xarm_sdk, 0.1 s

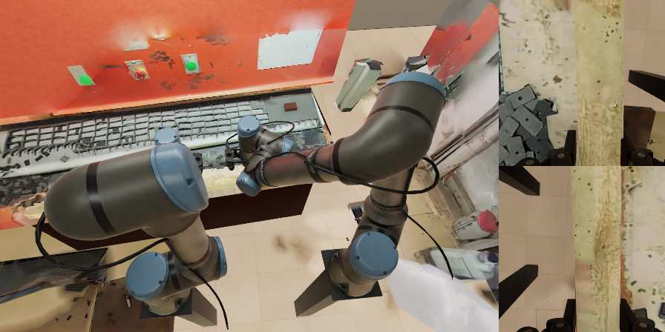R 396 -3 29, 0 0 -100, 100 8 0, 40. L 374 263 28, 0 0 -100, -100 -8 0, 39. Camera -178 41 967, 56 -4 -83, -8 -100 -1
right.set_servo_cartesian([395.9, -2.6, 28.7, 179.8, -0.1, 94.7])
right.set_gripper_position(384)
left.set_servo_cartesian([374.4, 262.8, 27.8, -180.0, 0.0, -85.4])
left.set_gripper_position(379)

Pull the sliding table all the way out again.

right.set_servo_cartesian([387.5, -3.1, 28.7, 179.9, -0.1, 94.8])
right.set_gripper_position(383)
left.set_servo_cartesian([366.1, 262.2, 27.0, -180.2, 0.0, -85.4])
left.set_gripper_position(382)
